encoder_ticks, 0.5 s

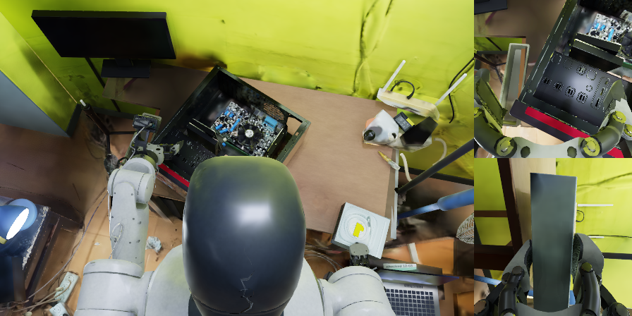R joints -120 -88 125 -71 -151 43 -59, 181 -383 53, 98 16 -9, 10 -2 100, 46. L joints 89 -83 -93 -126 78 -7 -64, 457 251 268, 80 -11 -59, -15 -99 -2, 121. Camera 6 -10 1352, 34 2 -94, 4 -100 -1
688,1052,3474,1246,328,2532,1377,46,3060,1101,987,618,2936,1970,1321,121

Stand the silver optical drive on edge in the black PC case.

673,1042,3481,1213,329,2522,1381,32,3060,1101,987,618,2936,1970,1321,121
